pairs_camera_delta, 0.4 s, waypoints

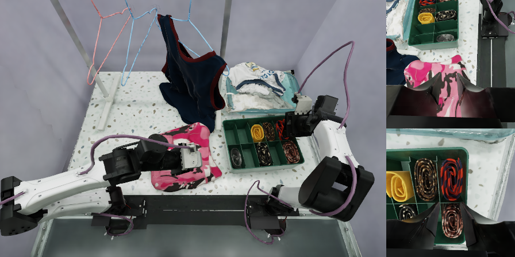R 410 12 836, -5 -5 100, 100 -7 5, 42. L 7 111 661, 87 5 48, 11 95 -30, 30. Camera 854, 0 -48 -87

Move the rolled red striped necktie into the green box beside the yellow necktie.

R: position x=-1 y=+6 z=+7 rotation rx=+0.2 ry=-0.7 rz=-0.6 grip=-1 | L: position x=-9 y=+13 z=+14 rotation rx=-1.5 ry=-2.9 rz=+1.8 grip=-1
